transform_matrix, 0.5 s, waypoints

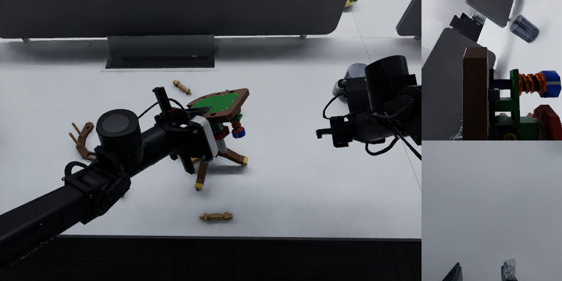R 359 -270 164, 41 5 -91, 9 -100 -1, 32. L 358 20 252, 64 -76 -15, -50 -26 -83, 12. Camera 4 4 707, 54 2 -84, -1 -100 -3
right matrix: 0.906 0.095 0.412 0.359 0.082 -0.995 0.050 -0.270 0.415 -0.011 -0.910 0.164; gripper: 0.032
left matrix: -0.589 -0.496 0.637 0.358 -0.601 -0.258 -0.757 0.020 0.540 -0.829 -0.146 0.252; gripper: 0.012

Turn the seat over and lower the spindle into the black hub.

right matrix: 0.904 0.090 0.418 0.360 0.079 -0.996 0.043 -0.271 0.420 -0.006 -0.908 0.165
left matrix: -0.666 -0.042 0.744 0.371 -0.744 -0.028 -0.668 0.025 0.048 -0.999 -0.013 0.238; gripper: 0.000
